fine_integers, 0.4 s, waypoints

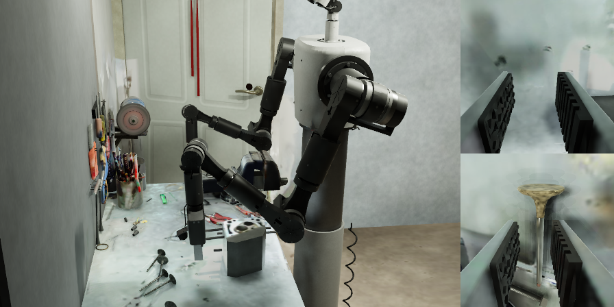R 455 -284 36, 0 24 -97, 6 -97 -24, 21. L 469 423 119, -4 -2 -100, -1 -100 2, 28. Camera 521 1776 909, -10 -93 -34, -99 10 0
45472,-28372,3647,-28968,-847,-35,2086,46938,42292,11888,31243,-137,-608,2772

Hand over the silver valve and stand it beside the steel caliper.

45341,-28549,1804,-29014,-877,28,1975,46949,42220,11916,31231,-137,-608,2838
